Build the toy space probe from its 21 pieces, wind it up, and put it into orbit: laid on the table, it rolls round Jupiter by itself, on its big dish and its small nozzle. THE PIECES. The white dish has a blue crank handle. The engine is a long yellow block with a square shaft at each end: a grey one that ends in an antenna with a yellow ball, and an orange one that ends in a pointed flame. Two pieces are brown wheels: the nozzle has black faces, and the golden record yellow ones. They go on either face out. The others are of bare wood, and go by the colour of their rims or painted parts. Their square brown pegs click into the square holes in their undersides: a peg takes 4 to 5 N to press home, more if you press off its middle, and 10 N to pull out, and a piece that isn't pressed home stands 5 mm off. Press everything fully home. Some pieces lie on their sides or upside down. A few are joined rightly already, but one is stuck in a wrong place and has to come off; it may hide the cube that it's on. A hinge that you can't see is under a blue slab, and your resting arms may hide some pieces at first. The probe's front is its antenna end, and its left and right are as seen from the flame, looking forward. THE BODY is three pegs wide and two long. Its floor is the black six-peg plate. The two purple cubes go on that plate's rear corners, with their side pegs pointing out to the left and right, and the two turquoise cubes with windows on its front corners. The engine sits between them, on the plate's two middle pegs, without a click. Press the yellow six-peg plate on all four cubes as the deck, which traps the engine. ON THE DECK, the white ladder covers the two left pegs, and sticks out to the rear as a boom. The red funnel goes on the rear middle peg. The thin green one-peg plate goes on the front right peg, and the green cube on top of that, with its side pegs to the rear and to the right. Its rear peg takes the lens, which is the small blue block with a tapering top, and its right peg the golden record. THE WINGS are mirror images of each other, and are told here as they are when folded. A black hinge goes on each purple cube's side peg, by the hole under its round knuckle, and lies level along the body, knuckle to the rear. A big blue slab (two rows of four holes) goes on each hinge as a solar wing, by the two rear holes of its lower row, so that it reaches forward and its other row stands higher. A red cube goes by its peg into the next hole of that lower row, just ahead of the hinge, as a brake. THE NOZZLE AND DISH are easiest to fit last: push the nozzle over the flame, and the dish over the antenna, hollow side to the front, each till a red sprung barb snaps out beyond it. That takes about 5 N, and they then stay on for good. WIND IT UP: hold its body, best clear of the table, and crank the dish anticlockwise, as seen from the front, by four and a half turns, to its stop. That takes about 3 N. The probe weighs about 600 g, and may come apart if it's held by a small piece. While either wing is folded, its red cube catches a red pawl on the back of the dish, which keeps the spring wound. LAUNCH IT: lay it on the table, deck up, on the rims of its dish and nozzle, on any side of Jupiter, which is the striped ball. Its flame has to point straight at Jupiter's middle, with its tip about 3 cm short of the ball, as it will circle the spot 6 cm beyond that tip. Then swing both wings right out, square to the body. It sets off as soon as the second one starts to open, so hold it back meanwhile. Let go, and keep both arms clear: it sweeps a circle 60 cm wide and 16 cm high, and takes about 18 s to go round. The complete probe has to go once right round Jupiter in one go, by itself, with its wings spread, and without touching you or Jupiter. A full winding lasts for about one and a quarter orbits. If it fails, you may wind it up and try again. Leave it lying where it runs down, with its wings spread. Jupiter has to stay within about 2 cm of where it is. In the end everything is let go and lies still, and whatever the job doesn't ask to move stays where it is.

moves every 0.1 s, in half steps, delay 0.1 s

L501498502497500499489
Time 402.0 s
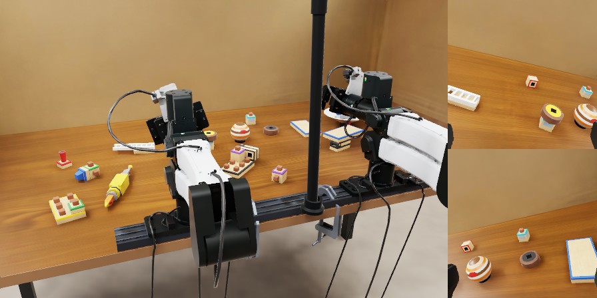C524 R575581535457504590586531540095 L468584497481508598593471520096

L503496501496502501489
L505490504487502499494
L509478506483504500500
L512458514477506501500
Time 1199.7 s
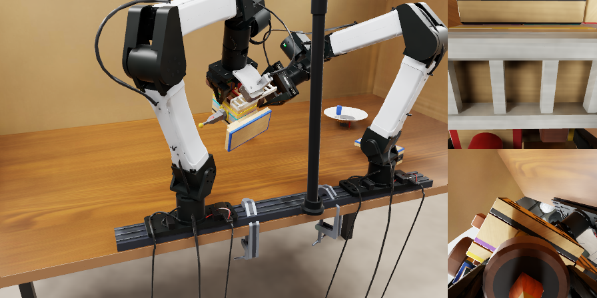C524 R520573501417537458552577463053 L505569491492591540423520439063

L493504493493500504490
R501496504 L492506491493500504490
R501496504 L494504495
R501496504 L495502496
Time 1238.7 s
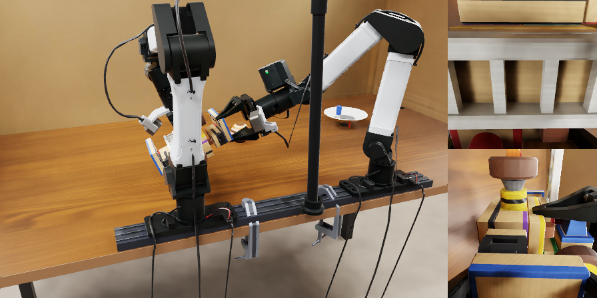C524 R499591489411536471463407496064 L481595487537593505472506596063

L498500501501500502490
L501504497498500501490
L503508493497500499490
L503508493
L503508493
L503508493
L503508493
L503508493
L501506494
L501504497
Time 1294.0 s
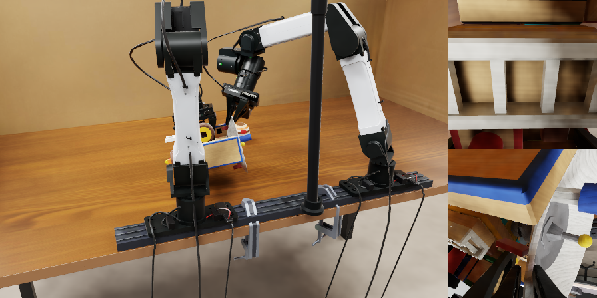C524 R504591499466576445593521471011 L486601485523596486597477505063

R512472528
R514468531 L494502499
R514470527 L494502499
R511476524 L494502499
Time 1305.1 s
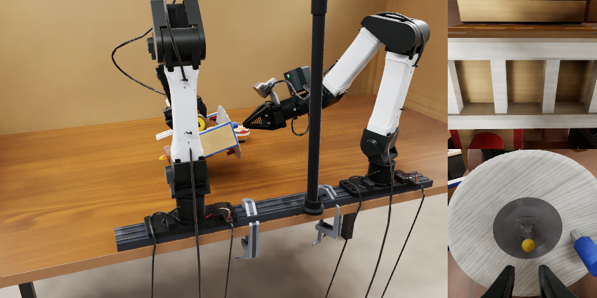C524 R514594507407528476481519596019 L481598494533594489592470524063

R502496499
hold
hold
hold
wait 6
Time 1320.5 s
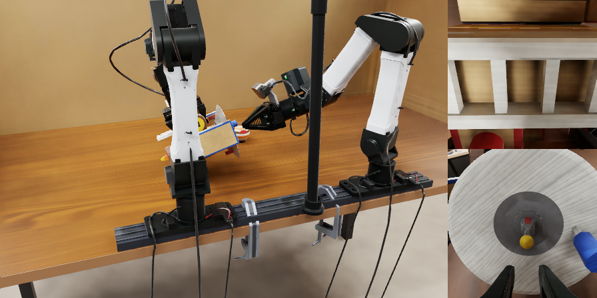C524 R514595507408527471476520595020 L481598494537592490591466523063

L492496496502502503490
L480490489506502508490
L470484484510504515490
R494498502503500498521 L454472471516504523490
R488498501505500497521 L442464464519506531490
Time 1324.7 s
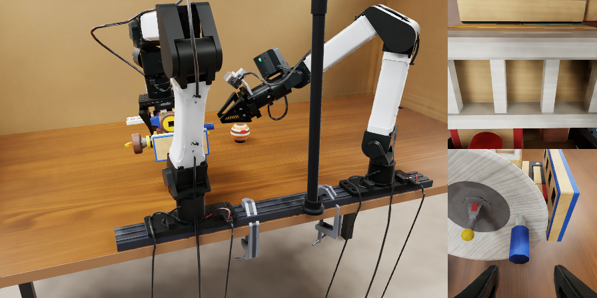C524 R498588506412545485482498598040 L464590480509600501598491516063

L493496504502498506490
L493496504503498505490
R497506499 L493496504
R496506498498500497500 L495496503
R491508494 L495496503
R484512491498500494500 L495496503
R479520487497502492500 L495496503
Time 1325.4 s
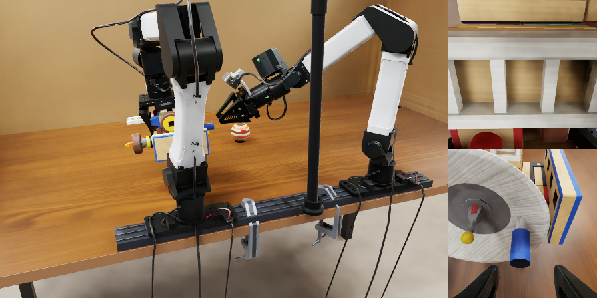C524 R496589505412545484482499598040 L464590480509600501598491516063

R476522490496502493500 L495496503
R484520494497504495500 L494496502
R486514500 L496496501
R486510500 L497498502
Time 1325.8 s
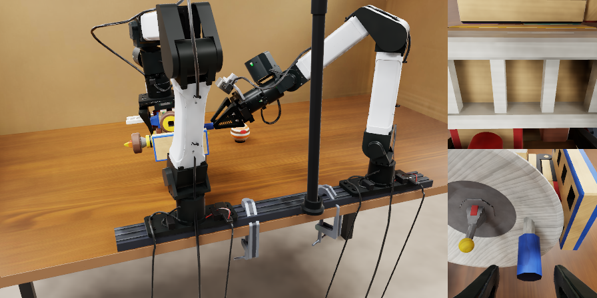C524 R493592503414548484482501598040 L464589480509600501598491516063

R483510500 L497498502
R487510499 L497498502
R488510501 L497498502
R487510499 L497498502
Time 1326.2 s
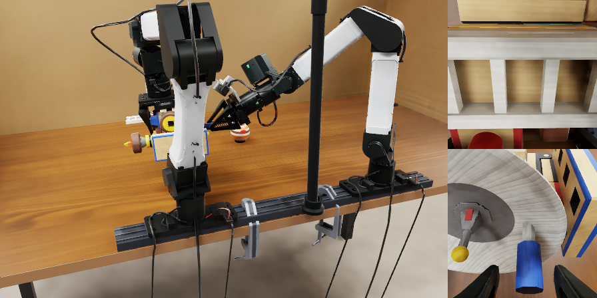C524 R490593502414548484483501598040 L464589480508600501598492516063

R490508500 L497498502
R493508500 L497498502
R494504502
R496504501
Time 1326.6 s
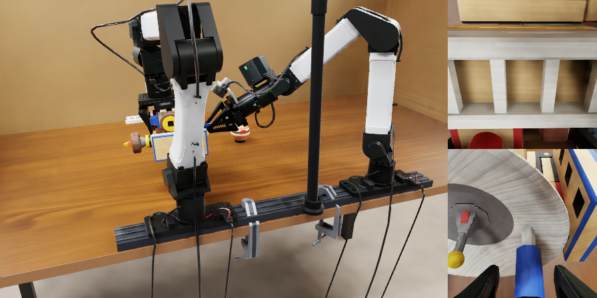C524 R489594502414548484483501599040 L464589480508600501598492516063

R498504501
hold
hold
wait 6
R500500500499500498460
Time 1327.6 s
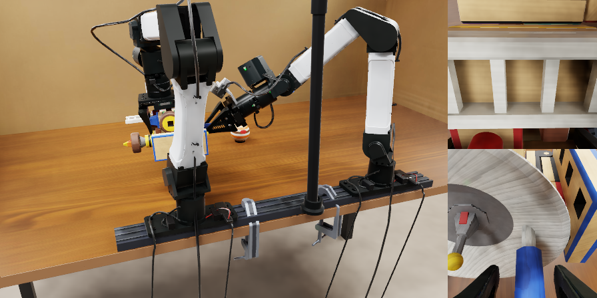C524 R488594502414548485483501599040 L464589480508600501598492516063

R500500500499500498460
R500500500500500500484
R500500500500500500484
R500500500499500498484
R495476496501498504490 L497500499497500502490
R489448495502496511490 L495504496495500503490
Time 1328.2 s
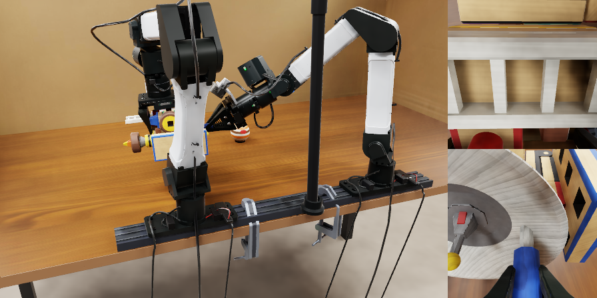C524 R488594502414548485483501599017 L464589480507600501598492516063

R492434481501492512490 L493504500498498504490
R494420470501490512490 L491502504
R501412448498488511490 L494502509502498503490
R507408428498486511490 L493500514504496502490
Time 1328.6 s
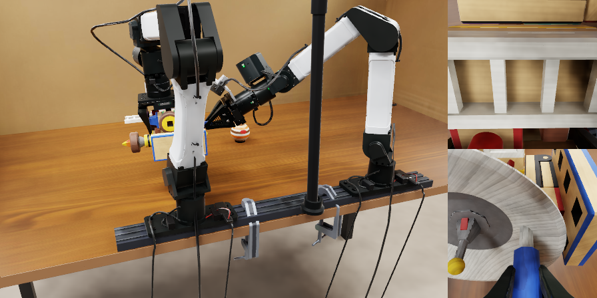C524 R488592502414549485484502599017 L463589480507600501598493517063

R513424412496484508490 L494498516506496501490
R518442398493480504490 L496496519508494502490
R523472392492480498490 L497494521509494499490
R528498389489480495490 L500494522509494499490
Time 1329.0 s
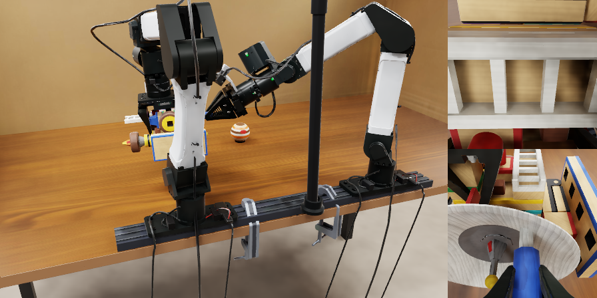C524 R488584497413549487486500599017 L463589480507600502598493517063

R535530394490484490490 L504492519509496496490
R542556401491486487490 L508492516508498494490
R543578420493490483490 L512492514507500493490
R544594436495494482490 L512492511507502493490
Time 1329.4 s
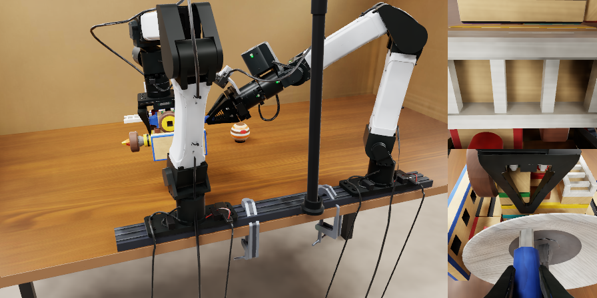C524 R490584484414548485483501599017 L463589481506600502598494518063

R541604457498498482490 L515492504504504492490
R538612474499502481490 L517492500502506492490
R531612496499504481490 L515494494498506494490
R527612515500508483490 L515496490496508493490
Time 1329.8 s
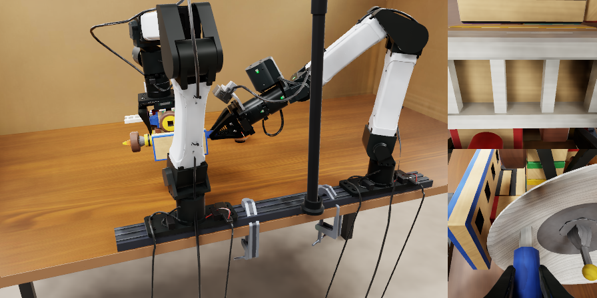C524 R492592479413548485483501599017 L463589481507600502598493518063

R521602534502508484490 L514496485494508495490
R516590552504510488490 L515498480493510493490
R510570571506512491490 L515500480490510492490
R504554587507514496490 L516500477490512492490
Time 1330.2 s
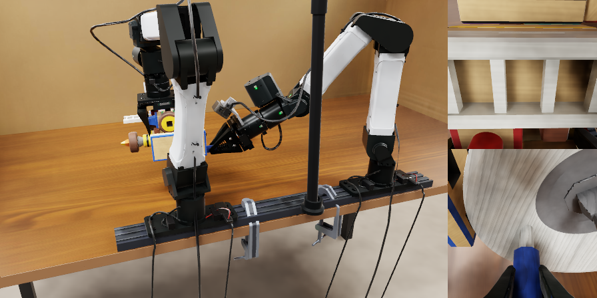C524 R491602480414548484483502598017 L463589480506600501598494518063

R498528596510514500490 L515502475488512493490
R492506602511514505490 L513504472487512495490
R485478602512510507490 L509506474488510496490
R477454598512508511490 L503506479488510501490
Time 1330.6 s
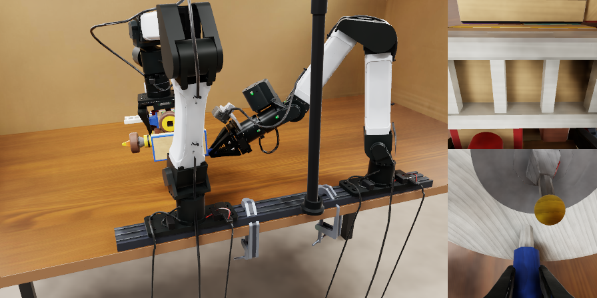C524 R491607489414548484483502599017 L463589479507600500598493518063

R477432583512504514490 L499506481488508501490
R476416572510502515490 L497508485489506502490
R479404551508498516490 L498508489492504503490
R480392535507496517490 L496508493494502502490
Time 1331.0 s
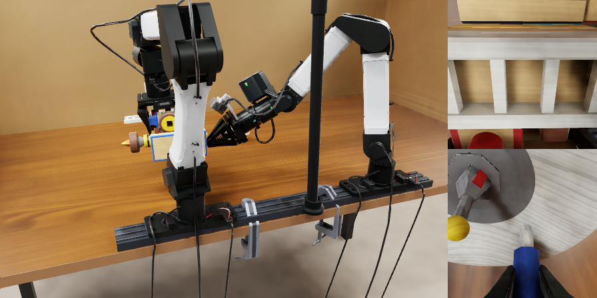C524 R489604497414548485483502599017 L463589479506600501598494517063

R487384513507492517490 L496508501497502502490
R492378496505490518490 L496506505498500501490
R496380473504488517490 L496504508501500502490
R503386454500486514490 L495504513503498501490
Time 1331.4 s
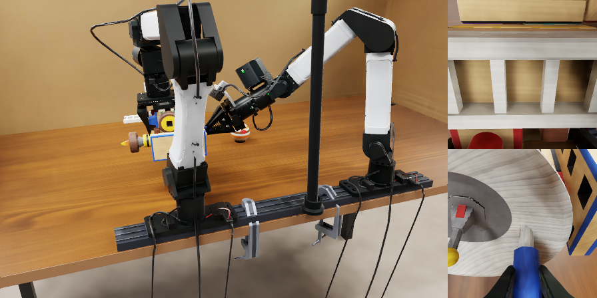C524 R488596502414550485484502599017 L463589479506600501598494518063

R507402432499484513490 L494502516506498501490
R513418412495480511490 L495500518506496501490
R518444398493480504490 L496498519506496501490
R523466388490478500490 L497496521507496500490
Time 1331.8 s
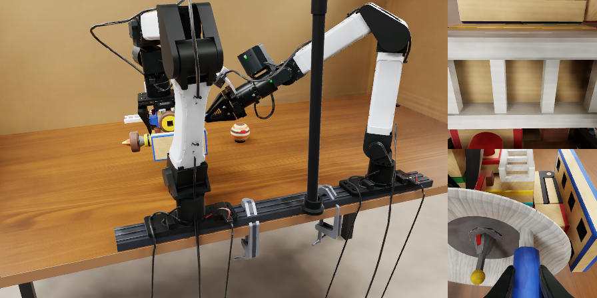C524 R488586498414549488486500599017 L463589480507600502598493517063

R530498388489480495490 L500496522509496499490
R537526390489482491490 L503494522509496496490
R541554404491486487490 L508494516508498494490
R540568420493488486490 L510494515505500494490
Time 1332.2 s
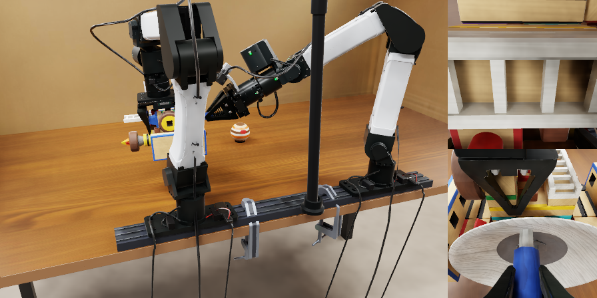C524 R489582487413548486484501599017 L463589481506600503598494518063

R538570438494490485490 L512494514505500494490
R536570454496492483490 L511494512505502494490
R534568465496494483490 L511494509505502494490
R531566474497496485490 L510494508504504495490
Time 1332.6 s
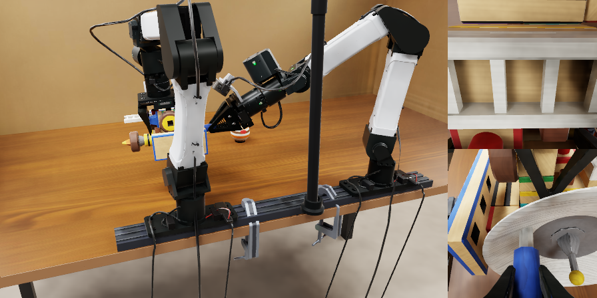C524 R491587480414549484483502598017 L463589481507600503598493519063

R529562478498496487490 L509494506504504495490
R528560481498496487490 L508494504
R526560482499498484490 L507494503
R525556483497498485490 L507494503
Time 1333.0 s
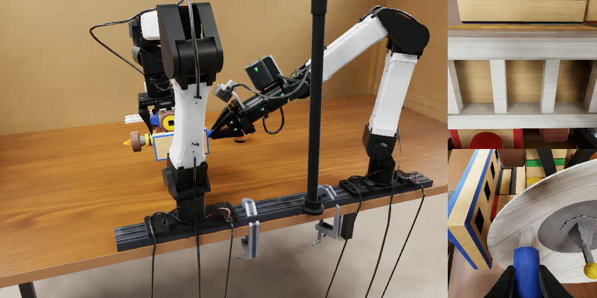C524 R492591479415550485483502599017 L464589481508600504598491519063

R518548488499498491490 L506496498499504498490
R513544491501500497490 L504498495497506499490
R514540493 L504498495497506499490
R517538493499498491490 L504498499
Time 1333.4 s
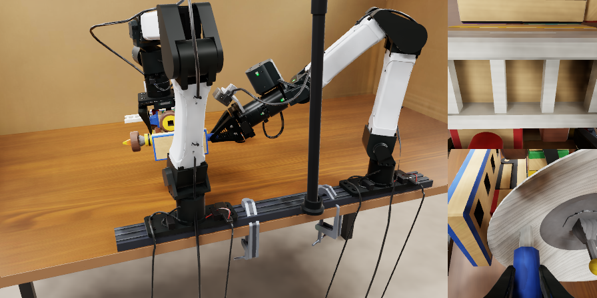C524 R492592479414548485484501599017 L463589481507600503598492518063

R518536495500498490490 L506498498
R518536495499498491490 L506498498
R518536495499498491490 L507498500
R518534495500498490490 L507498500
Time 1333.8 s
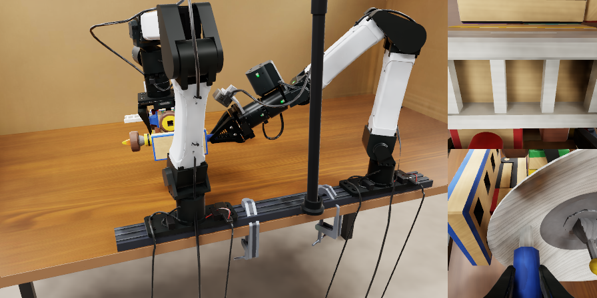C524 R492593478413548485484501599017 L463589481507600503598493518063

R518534495499498488490 L507498500
R518534495499498488490 L507498500
R518532495499498491490 L507498500
R518532495499498491490 L507498500
R518534495499498488490 L507498500
R518534495499498488490 L507498500
R518532495499498491490 L506498501
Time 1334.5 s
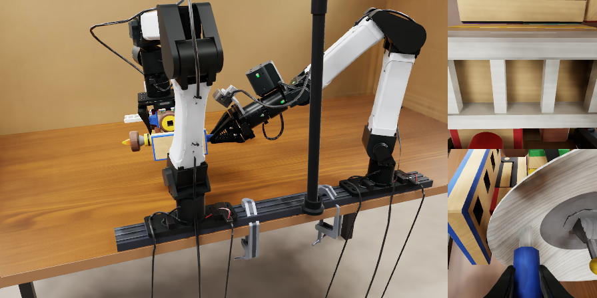C524 R492593478413548485484501599017 L463589481507600503598493518063

R517532496499498491490 L506498501
R517532496500498490490 L506498501
R517532496500500490490 L506498501
R517532496499500491490 L506498501
R517532496499500491490 L506498501
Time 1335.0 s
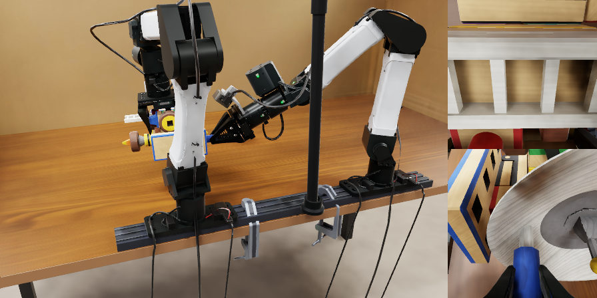C524 R492593478414548485484501599017 L463589480507600503598493517063

R518532498499498491490 L505498504
R518532498500498490490 L505500504
R520546501499500488490 L506500501
R521560505500502486490 L507500500499500496490
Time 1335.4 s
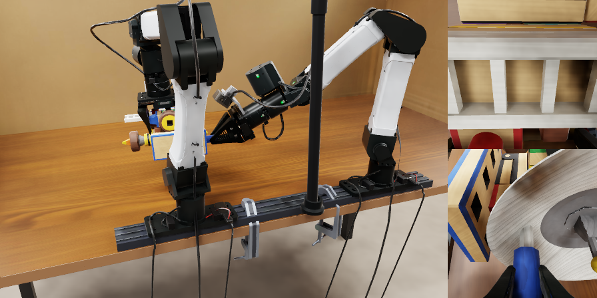C524 R492593478414548485483501599017 L463589480507600502598493517063

R520576515502504484490 L509500496498502494490
R521584527503506486490 L512500492496504493490
R516582542504508488490 L513502487494504495490
R513576559505510489490 L516504484493506493490
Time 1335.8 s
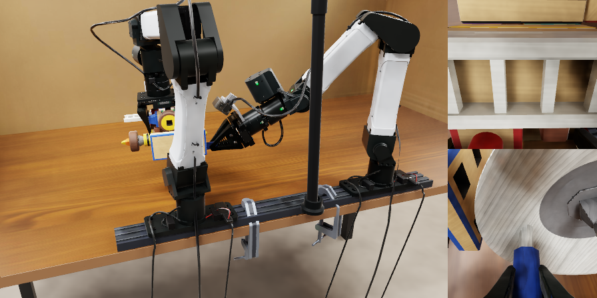C524 R492599478414549485484502599017 L463588480506600501598494516063

R505558574505510494490 L513506484491506494490
R500542585509512499490 L513508479489506495490
R493518589509510503490 L510510479488506496490
R488498593512508507490 L507512478488506496490
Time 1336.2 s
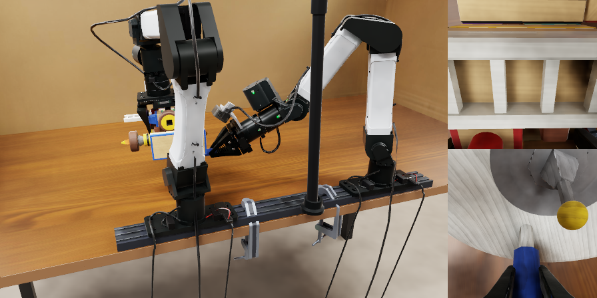C524 R491606486414549485484502599017 L463588479506600500599494516063

R483474589510506508490 L503512483489504498490
R479458587510504510490 L502514484490504500490
R478438575510502510490 L499514488491502501490
R479426565509500513490 L496514491491500501490
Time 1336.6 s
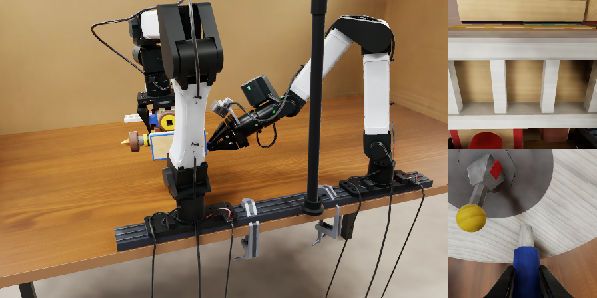C524 R489604495413547485484501599017 L463588478506600499599494515063

R480414550509498513490 L495514496494500502490
R483404536507496514490 L496514501497498502490
R488394518507494514490 L495514506498498501490
R491386501507492517490 L494512509501496502490
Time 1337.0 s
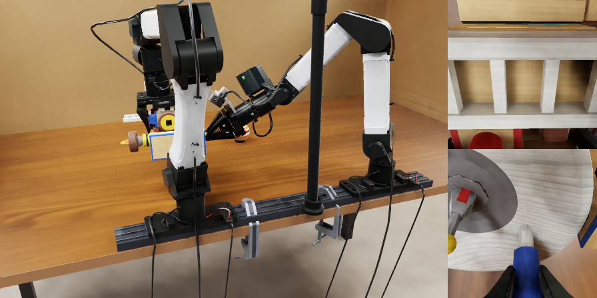C524 R488600500414548483482503598017 L463588479505600500599495516063

R496386481506490515490 L493512512
R500388464503488515490 L493510514504494502490
R504398442500486514490 L494508519506492501490
R508410422499484513490 L490506521507492503490
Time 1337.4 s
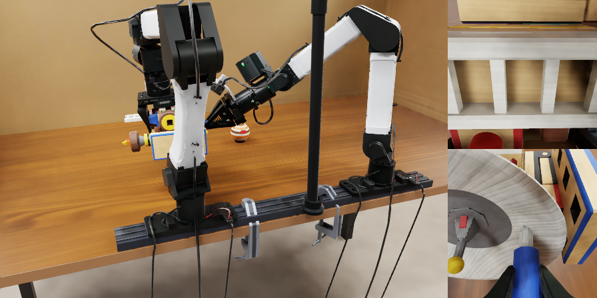C524 R488591501415550485484503599017 L463588479507600501599493516063

R512430404496482508490 L490506521507492503490
R519452393492478503490 L492504524508490502490
R523482388490478500490 L495502525510490500490
R528508384488478493490 L496500527511490498490
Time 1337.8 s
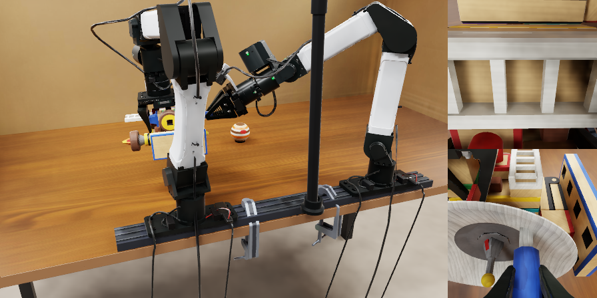C524 R489583495414549489487500599017 L463588480507600501599493515063

R536540389489480488490 L501500523509490496490
R540566398490482485490 L505500521508492494490
R542590416492486481490 L508500519508494494490
R543608435493490478490 L510500515507496493490
